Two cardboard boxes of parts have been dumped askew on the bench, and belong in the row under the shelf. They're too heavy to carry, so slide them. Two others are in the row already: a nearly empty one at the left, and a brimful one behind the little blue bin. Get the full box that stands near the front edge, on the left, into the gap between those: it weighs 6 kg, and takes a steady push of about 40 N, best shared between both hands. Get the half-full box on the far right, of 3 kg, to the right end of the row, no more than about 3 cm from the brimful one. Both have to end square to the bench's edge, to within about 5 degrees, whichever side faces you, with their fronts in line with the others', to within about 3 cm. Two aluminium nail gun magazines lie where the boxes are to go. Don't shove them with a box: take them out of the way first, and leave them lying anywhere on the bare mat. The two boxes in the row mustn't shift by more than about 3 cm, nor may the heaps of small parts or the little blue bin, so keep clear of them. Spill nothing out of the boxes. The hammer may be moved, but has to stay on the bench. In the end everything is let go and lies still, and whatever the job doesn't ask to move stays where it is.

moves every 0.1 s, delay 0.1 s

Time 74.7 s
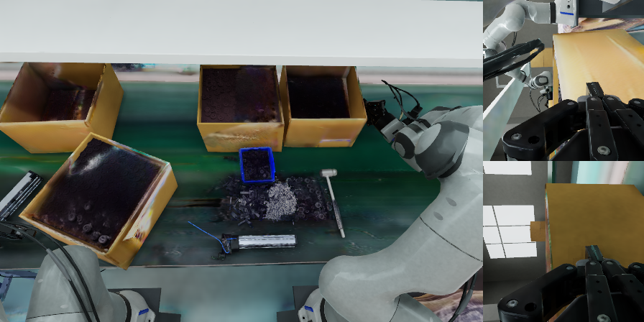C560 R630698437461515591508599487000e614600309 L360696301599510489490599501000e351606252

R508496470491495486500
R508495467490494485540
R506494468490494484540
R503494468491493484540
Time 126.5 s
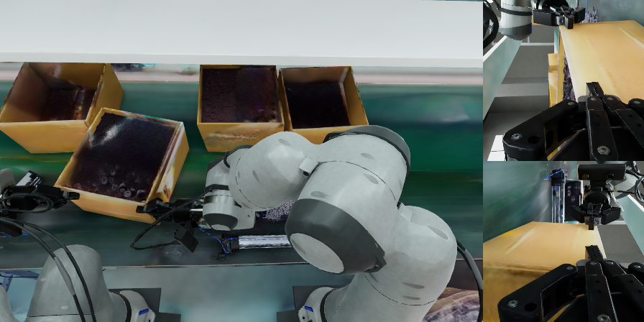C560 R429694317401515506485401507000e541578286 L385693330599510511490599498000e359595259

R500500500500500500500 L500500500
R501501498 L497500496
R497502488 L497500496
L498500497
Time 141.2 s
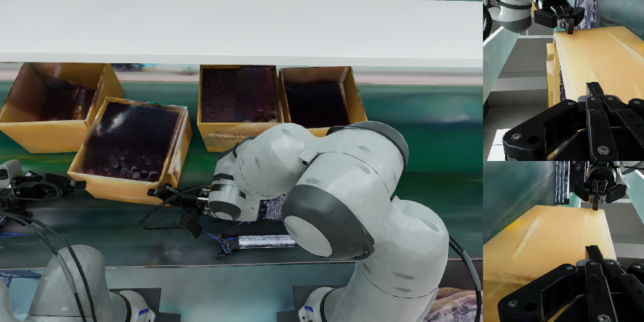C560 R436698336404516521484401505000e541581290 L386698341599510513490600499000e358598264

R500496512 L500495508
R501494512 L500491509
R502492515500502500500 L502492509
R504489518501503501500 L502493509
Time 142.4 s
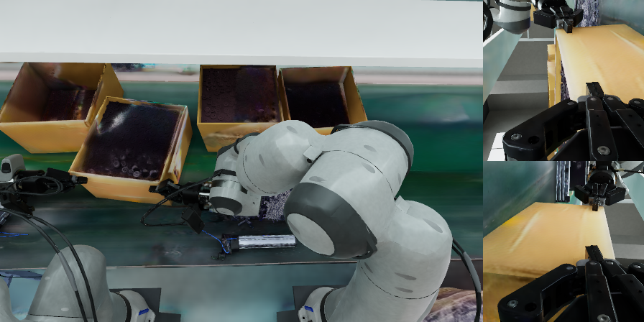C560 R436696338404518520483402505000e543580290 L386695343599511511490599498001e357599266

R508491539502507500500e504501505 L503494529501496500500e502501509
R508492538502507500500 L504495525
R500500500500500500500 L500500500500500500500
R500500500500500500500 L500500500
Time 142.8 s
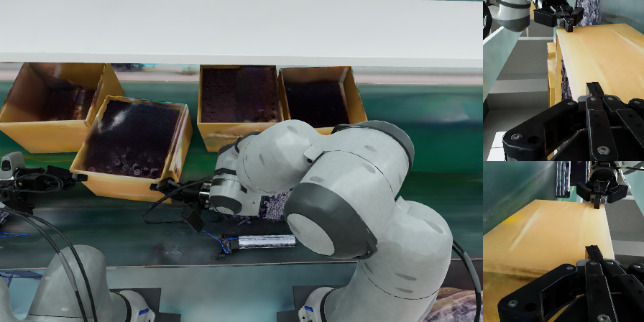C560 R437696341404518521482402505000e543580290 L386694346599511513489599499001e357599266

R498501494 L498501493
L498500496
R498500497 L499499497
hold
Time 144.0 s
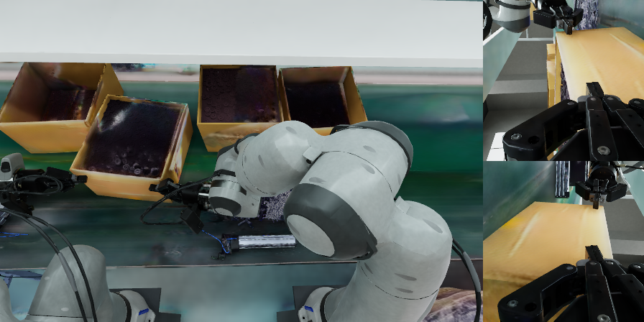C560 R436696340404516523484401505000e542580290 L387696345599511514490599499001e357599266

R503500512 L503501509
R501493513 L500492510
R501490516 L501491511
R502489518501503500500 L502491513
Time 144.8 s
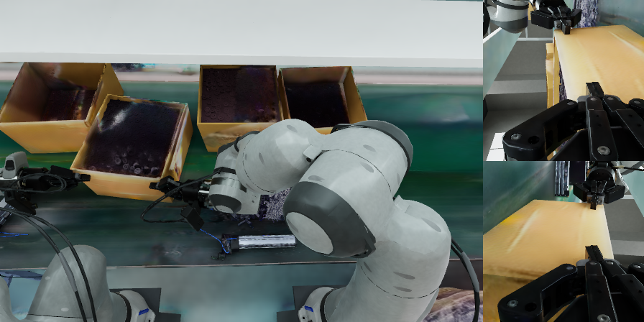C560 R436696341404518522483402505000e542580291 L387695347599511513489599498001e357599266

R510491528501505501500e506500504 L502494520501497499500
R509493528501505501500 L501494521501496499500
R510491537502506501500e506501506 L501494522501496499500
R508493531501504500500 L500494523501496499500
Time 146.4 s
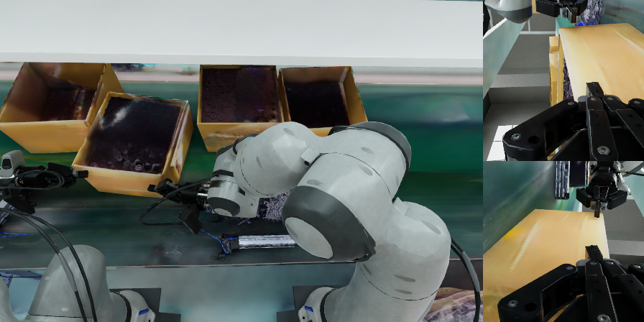C560 R436695340404518523483402505000e542580289 L386693349598510516491600498000e357599266

R501501499
hold
hold
hold
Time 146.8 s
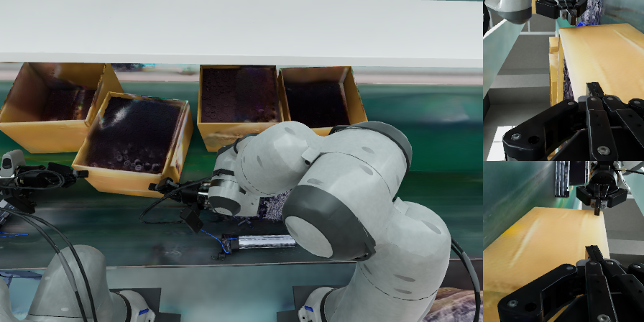C560 R436696340404518522483402505000e542580290 L386693349598510516490600498000e357599266

hold
R502502504500501500500 L501505500
R503503509501502501500 L502510500501501500500
R503505513501503501500 L503513500
R502505513501503501500 L502512501
R501502512 L501504504
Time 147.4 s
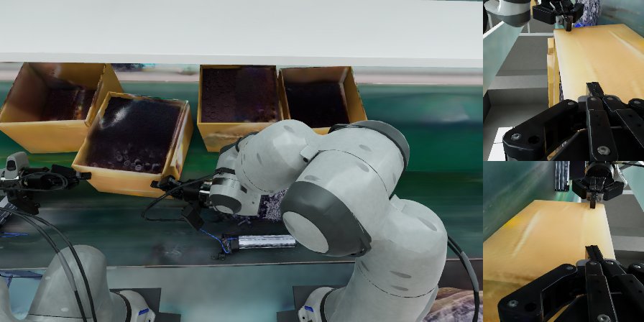C560 R437697344405517525484401505000e542581291 L387697349598509515491600499000e356601267

R501498513 L501498507
R501495515 L501494509
R503492519 L500492510
R505489521501503500500 L500490512
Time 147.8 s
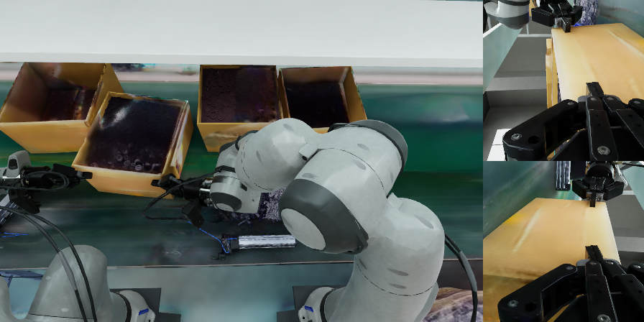C560 R437697345404518523483402505000e542581292 L387697350598510514490599499001e356602268

R507486523502504501500 L501489514
R509486524502505501500 L502491515
R510488526502505501500e507497501 L502492517e503498505
R509488528502505501500 L503492518
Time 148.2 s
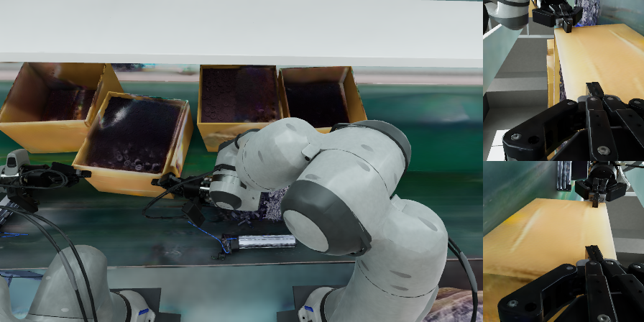C560 R437697344404519523482402505000e542581291 L387696350599510513490599498001e356601268

R510487534502506501500e507499504 L503492521501497500500e503499506
R512489531502506501500e508499504 L505494520
R510490532502505501500 L505494521501497499500
R510490533502507502500e504501504 L504494524501496499500e501501507
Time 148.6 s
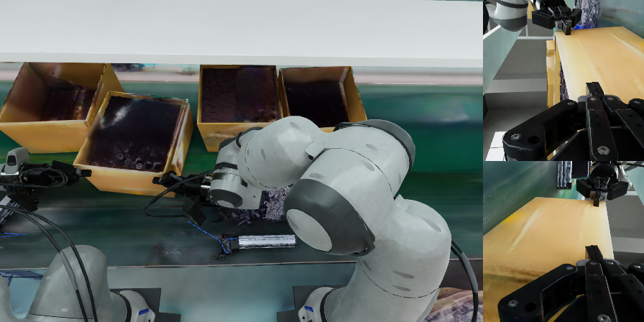C560 R438696346405519524482402505000e543580291 L387695351598511514490599498001e357601268

R510490535503506501500e504501505 L505495523
R508491535503505501500 L505495524501497500500
R507494529502505501500e502502505 L500497518
R508493529502505500500 L501496521501497500500e500503505
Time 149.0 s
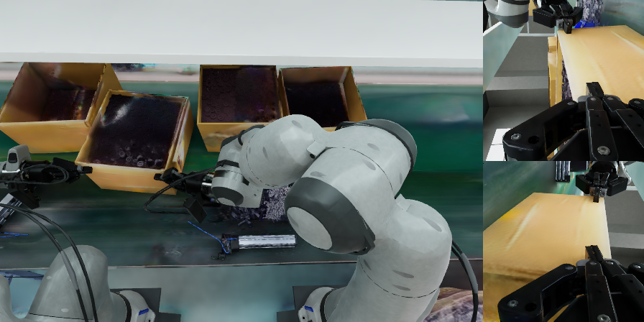C560 R439695349405519525482402505000e543580291 L387694353598510515490599498001e357601269

R511493530502506500500 L503496521
R512494529501506501500 L503497520501497500500
R513494529501506501500 L503496523501497500500e500503505
R514494530502506501500 L504497522
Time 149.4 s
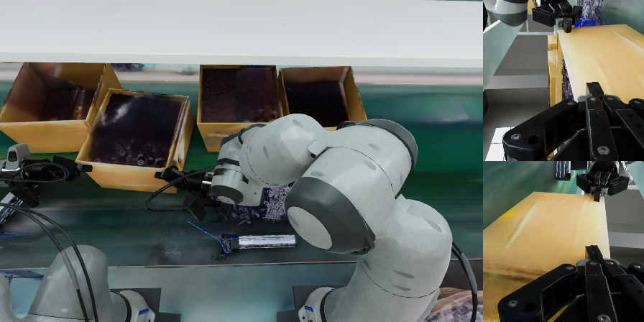C560 R439695350405519526482402505000e544580292 L388694354598511514490599497001e357600269

R514494534502507500500e505501505 L503495527501496500500e499504507
R513495535502507500500e505502506 L505496524
R511494535502506500500 L505496528502496499500e499505507
R512495537502507500500e503503507 L504496526
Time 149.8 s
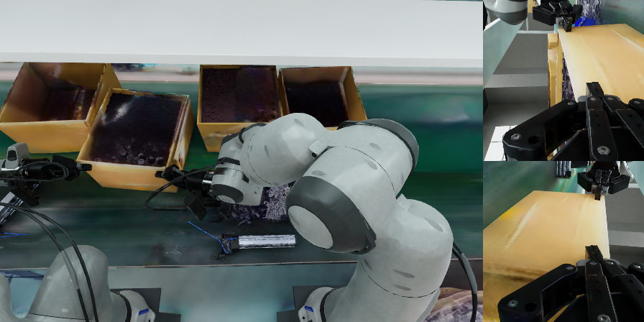C560 R440695351406520527481402505000e544580292 L387694353598511514490599497000e357601270

R513494538502507500500 L507494537502496500500e499507510
R516494539502508500500 L510497529
R518494541503508500500e505502507 L508497532501497500500e500506510
R517494541503508500500e505502508 L510498528
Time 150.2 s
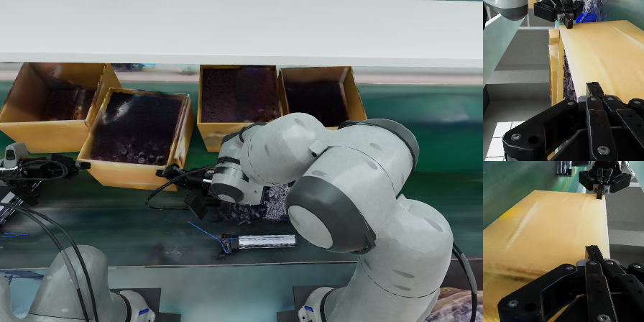C560 R440694353406520528481402505000e544580292 L386693355598510516490599497000e357601269

R514495540502507500500 L513498535e500507513
R500500500500500500500 L500500500500500500500
R500500500500500500500 L500500500500500500500
R501497509501503501500 L504500502
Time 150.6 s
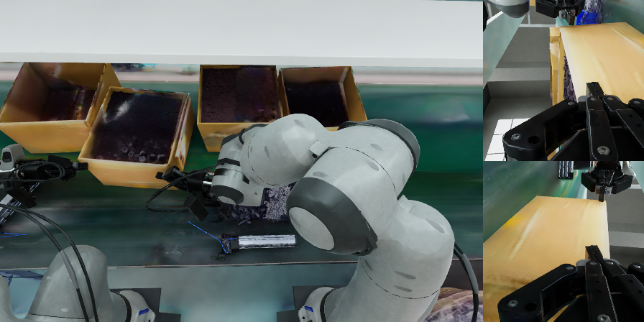C560 R440695350406520527480402505000e544580291 L385692356598510519491600497000e357601268

R501498508
R497503494 L498500499
hold
R501500502
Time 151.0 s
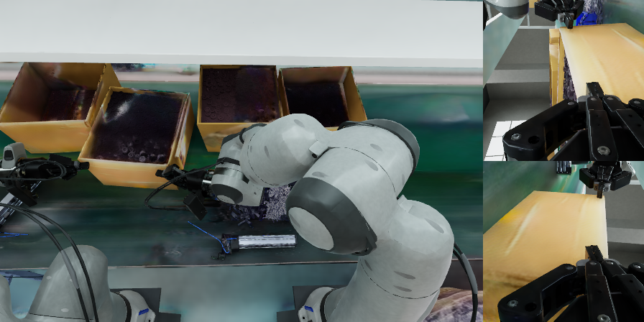C560 R440694352406520529481402505000e544580291 L385692356598510518490600497000e357601269

hold
hold
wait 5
R500504499 L508505497
R500508499 L516511495500498500500
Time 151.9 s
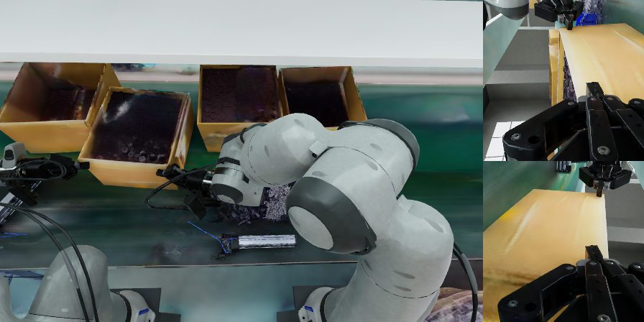C560 R440695352406520529481402505000e544580292 L386693356598510517491600497000e357600269

R498507500 L522510494501497500500
R497503501 L522504494501496500500
R497501501501501500500 L517502496500497501500
R498505500 L514505498
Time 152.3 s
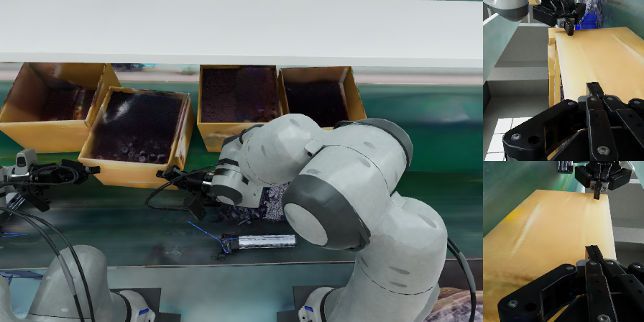C560 R440697352406519530481402504000e543582293 L395696354597510521491600497000e358599268

R498506501 L507506503501498501500
R499504504 L502505507501497500500
R500499509 L501500511
R501496511 L502497512
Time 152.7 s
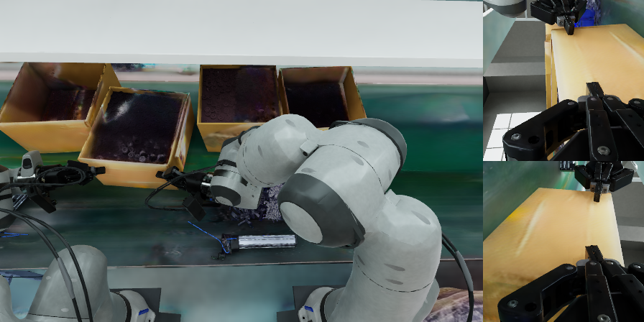C560 R439698354407519530481402504000e542583294 L396698356597509524491600498000e358598268

R501494511 L502494512
R501491514500502500500 L500491512
R503489516 L500489514
R505487518501503501500 L500488516
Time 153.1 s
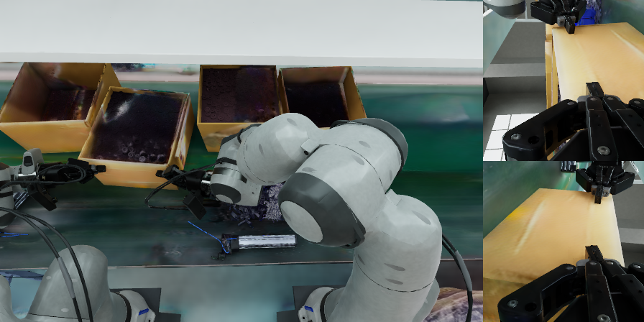C560 R439698354406520529480402505000e542582294 L396696356597510522490599497001e358598269

R505488520501503501500 L500491517
R506490522501504501500 L500491520501497500500e505497507
R506490524502504501500 L501492520501497500500e505497508
R507492524502504500500 L502493520500496500500
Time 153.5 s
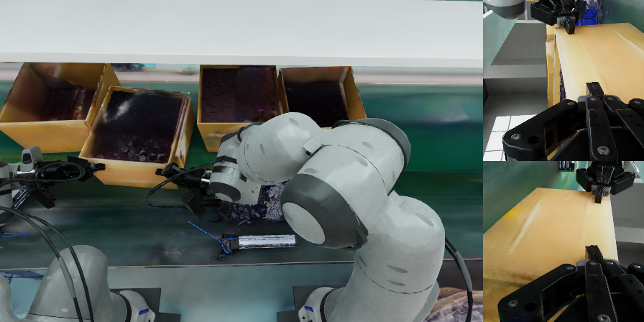C560 R439697354406520529480402505000e543582293 L396696357597511521489599497001e359598269

R508491529502505500500e506501505 L502493522501496499500e503500507
R507492527501504500500 L502494523501496500500
R509492529501505501500 L503491532502495500500e504500511
R510492530502505501500 L507494525e506499513
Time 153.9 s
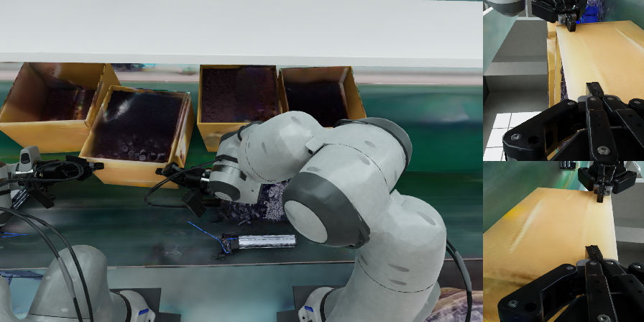C560 R439696356407521529480402505000e543582294 L396695357597511521490599497001e359598269

R511493528502505501500e503501504 L505494529501496500500e505499513
R511493529502505500500 L508496525
R511493530502505500500e504501504 L504496524501496499500e502502508
R509494529501504500500 L503497524501495499500
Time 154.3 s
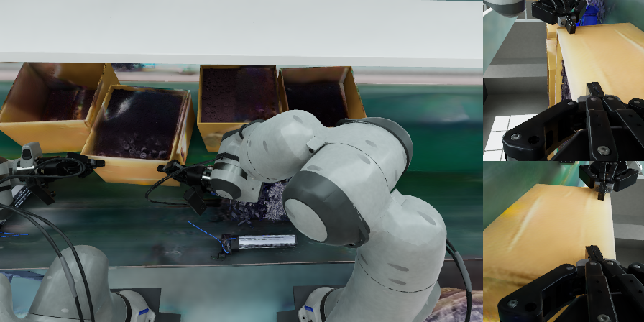C560 R440696359407521531479402504000e544582294 L397694361597510522490599497000e359598270

R508495525501504500500 L501497521501496500500
R507495523501504500500 L499497519500496501500
R509495524501504500500 L498497520500496501500
R511495526501505500500 L499497522501496501500
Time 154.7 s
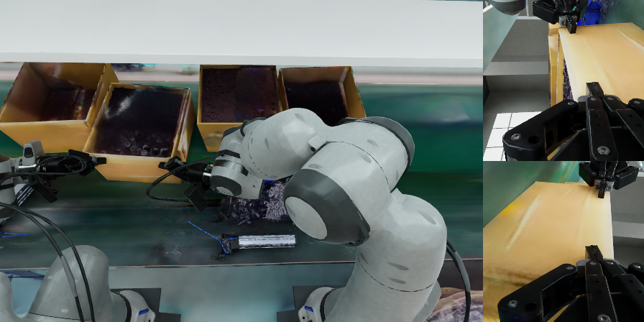C560 R441696360408521532479402504000e544582294 L397694362597510523490599497000e359598271

R513495528501505500500e504501504 L499497523501496500500e501502506
R513494529502505500500 L499497524501496500500
R516493536502506499500e505501505 L498497525501495500500
R512495533501504499500 L498497526501495501500
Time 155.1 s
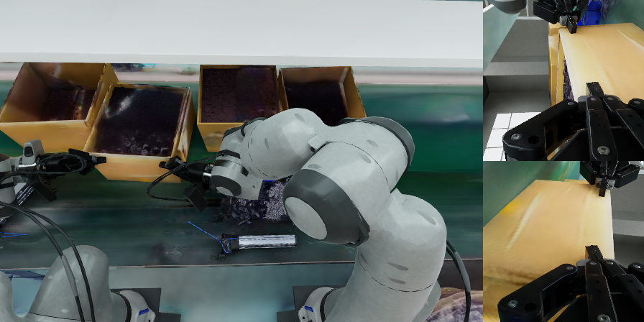C560 R441696360408521532479402504000e544582294 L397693363597510523491600497000e359598272

R500500500500500500500 L500500500500500500500
R500500500500500500500 L500500500
R497500495 L500500498
R498499497
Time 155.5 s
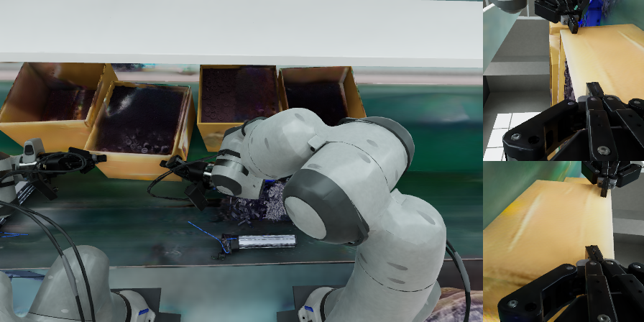C560 R442696361408521534479402504000e544582294 L397693364597510523491600497000e359598272

R499500497
hold
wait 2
R503502500 L505510498500498500500
R505506501501501501500 L511519496501497501500
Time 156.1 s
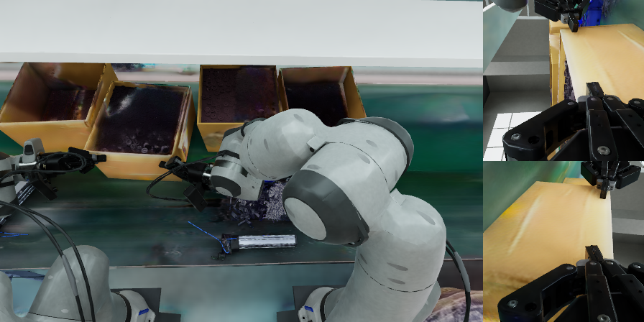C560 R441696361408521534479402504000e544582295 L397694363597510523491600497000e359599272

R504505505 L511515501501497501500
R503503509 L506503507
R500496512 L500493512
R502492512 L501491512
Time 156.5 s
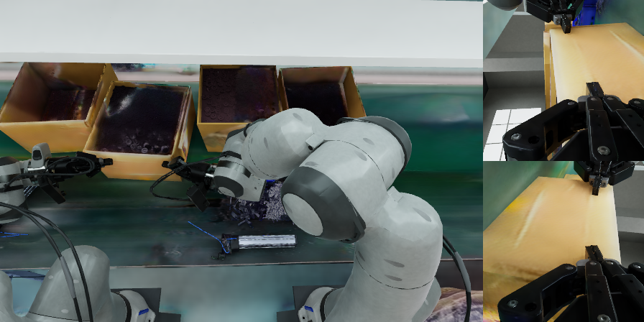C560 R443697362408520534480402503000e544583295 L400698363596511525490599497001e359599273

R503489515500502500500 L501489514
R504486516 L502487516
R505487518501503501500 L501488517501497499500
R505489520502503501500e504499502 L500490518501496499500
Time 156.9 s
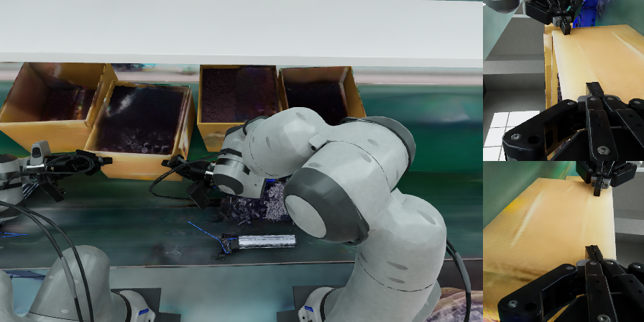C560 R443696363408522534479402504000e544582295 L400696364597511523489599496001e360598273

R504490522502503501500 L500491519501496499500
R505492522501503501500 L501492519501496499500
R506493521501503501500 L498493518501497500500
R508493522501504500500 L499492521501496500500e502500504
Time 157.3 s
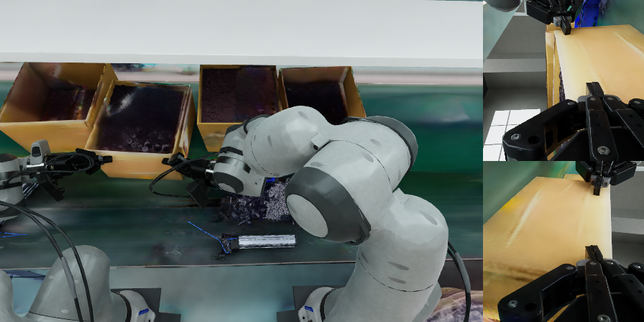C560 R443695364408521534479402504000e545582295 L400696365596511525490599497001e360598273

R509493523502504500500 L501493520501496500500
R509494523502504500500 L502495520501496500500
R509495522501504501500 L502495519501497500500
R510494523501504500500 L502495520501496500500
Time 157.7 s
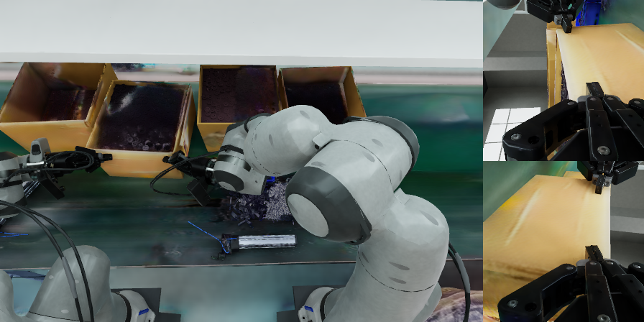C560 R444694365409522535478402504000e545582295 L400695366596510525490599496001e360598273

R510495524502504500500 L500495521501496500500e501501505
R511495526502505500500 L499494522501496500500
R512494529502505500500e503502506 L500493529502495500500e502501506
R511495528502504500500 L505495524501497501500
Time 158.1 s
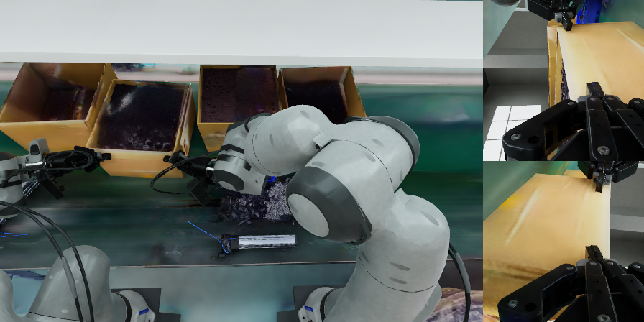C560 R444695364409522535478403504000e545582295 L400695366596511525490599496001e360598273

R512493536502505500500e503504507 L504495526501495500500e502501507
R507496531501504500500 L506494527501496500500e503501508
R507496530502506500500e501505507 L509496524501497501500
R508495530502505500500 L506494530501495501500e503501508
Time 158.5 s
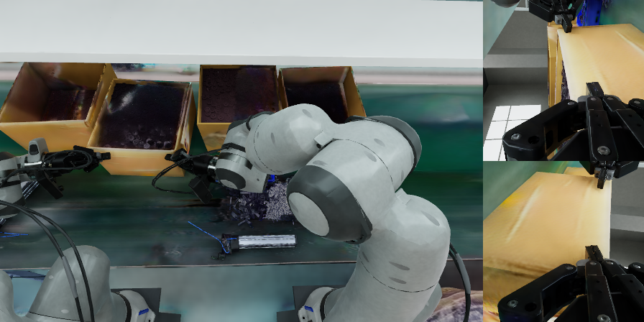C560 R446694367409522536477403503000e546581295 L398694368595509529491600496000e360598273

R511495530501505500500 L509496525
R512495532502506500500e503504507 L507495530501496501500e504501509
R512494534502506500500e504503507 L511496526
R509495532501504500500 L512495533501495501500e504501511
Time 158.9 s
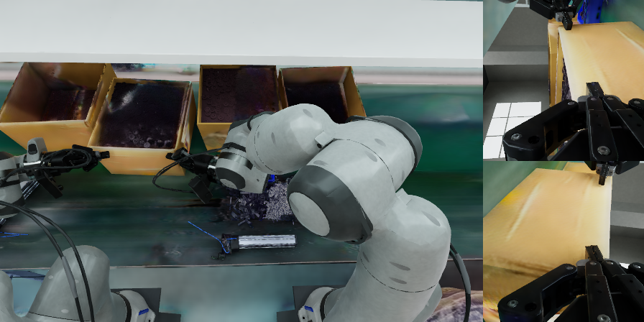C560 R446694368410523537477403503000e546581295 L397693369595509530491600496000e360598273

R500500500500500500500 L500500500500500500500
R500500500500500500500 L500500500500500500500
R500498504 L505501500
R500498505 L498501495
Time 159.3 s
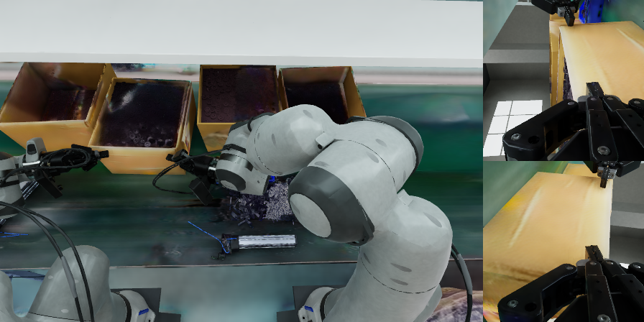C560 R447693369410522539477403503000e546581294 L398694367595509528492600496000e360598272

R497502495 L497499497
R499500500
R500500501
hold
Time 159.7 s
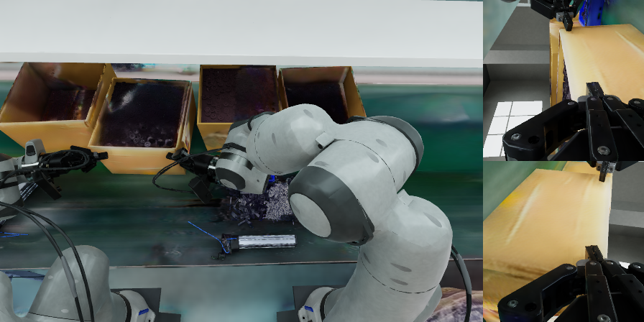C560 R447694368410522538477403503000e545582295 L397694367595509529492600496000e359598272

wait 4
R493508499 L497508502501498501500
R485516499499499502500 L494516504502497501500
R487513504 L496512506
R497504511 L499503508
